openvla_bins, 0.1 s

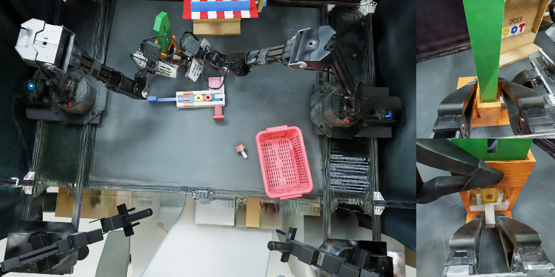R -110 -298 1092, -82 -24 51, 37 -92 16, 14. L -142 -323 1030, 35 -82 45, 93 36 -6, 28. Camera 1048, 0 -18 -98

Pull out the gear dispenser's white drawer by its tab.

132 129 128 128 128 128 11 127 128 128 128 128 128 64
